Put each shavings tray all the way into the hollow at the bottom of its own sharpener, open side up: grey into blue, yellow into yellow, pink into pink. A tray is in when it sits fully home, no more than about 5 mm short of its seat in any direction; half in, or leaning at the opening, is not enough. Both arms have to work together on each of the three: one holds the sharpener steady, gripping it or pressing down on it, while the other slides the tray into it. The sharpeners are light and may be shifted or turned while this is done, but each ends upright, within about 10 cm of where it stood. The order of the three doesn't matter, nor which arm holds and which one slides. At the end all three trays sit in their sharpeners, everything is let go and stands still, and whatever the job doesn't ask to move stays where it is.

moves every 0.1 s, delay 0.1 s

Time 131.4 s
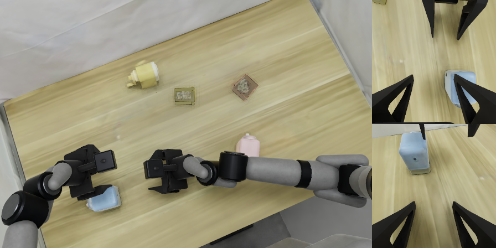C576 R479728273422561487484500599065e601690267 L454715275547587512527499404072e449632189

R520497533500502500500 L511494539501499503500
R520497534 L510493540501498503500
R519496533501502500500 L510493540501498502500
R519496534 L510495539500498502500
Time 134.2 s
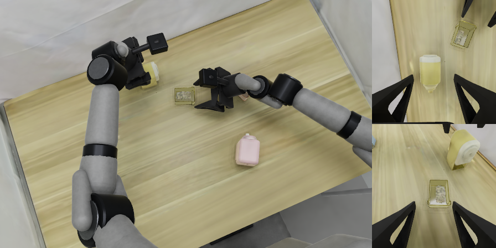C576 R509726327420560496495501600065e618677277 L474714340531595510535499406072e469650246

R503497506 L494498503
R503497506 L494498503
R503497506 L494498502
R502497506 L495498502
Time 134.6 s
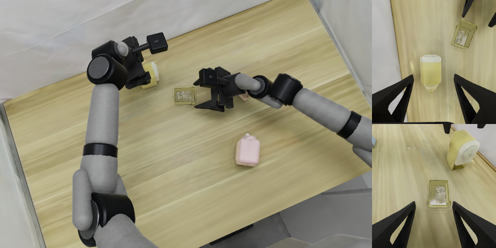C576 R509726327420560496495500600065e618677277 L474714341531595510535499406072e469650246

R502498504 L495498502
R502499502 L494498502
R501499502 L494498502
R501499502 L494498502
R501499502 L495498502
R501499502 L495498502
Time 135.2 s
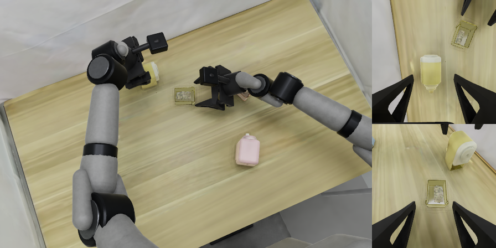C576 R510725328420560496495500600065e618677278 L474714341531595510535499406072e469650246

R501499502 L495498501
R501499501 L495499501
L496499501
L496499501
L496499501
L496499501
L496499501
L497499501
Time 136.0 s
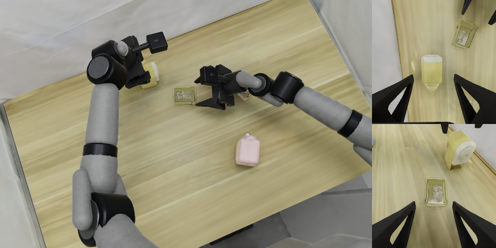C576 R510725329420560496495500600065e618677278 L474714341530595511535500406072e469650246

L497499501
hold
hold
hold
